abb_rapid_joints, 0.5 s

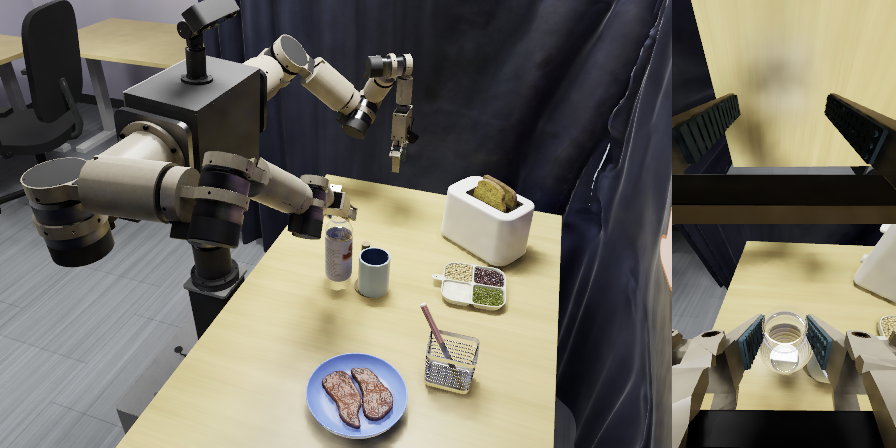R joints 8 94 136 73 -2 19 -87, 327 66 213, -8 70 -70, 100 10 -1, 38. L joints -138 -67 122 -117 -56 131 -58, 387 442 175, 0 -3 -100, 2 -100 3, 76. Camera 706 -1010 968, -28 78 -56, 94 34 0
T_ROB_R: MoveAbsJ [7.8,94.3,135.8,73.5,-1.9,19.4,-87.2], vmax, fine, tool0;
T_ROB_R: g_MoveTo 38.5;
T_ROB_L: MoveAbsJ [-137.7,-66.8,122.4,-116.5,-55.5,130.9,-57.9], vmax, fine, tool0;
T_ROB_L: g_MoveTo 75.6;

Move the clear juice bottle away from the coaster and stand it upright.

T_ROB_R: MoveAbsJ [4.1,71.8,142.7,82.9,-22.9,32.0,-91.6], vmax, fine, tool0;
T_ROB_R: g_MoveTo 32.3;
